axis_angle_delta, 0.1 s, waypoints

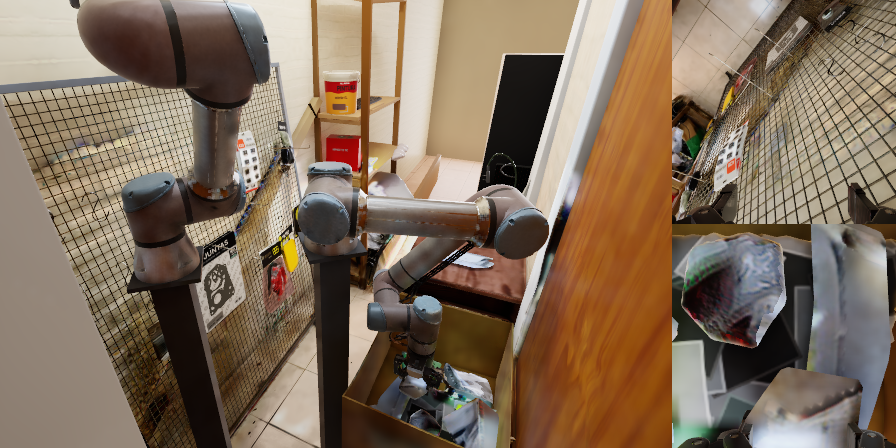R -216 -416 -211, 0 0 -100, 65 76 0, 66. L 372 140 625, 50 0 -87, 0 100 0, 87. Camera -841 14 720, 85 -25 -46, -28 -96 0

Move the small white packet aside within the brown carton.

right position: -3.1 -4.2 -2.7; rotation: -0.33 0.17 -0.93 0.6; gripper: 2.6
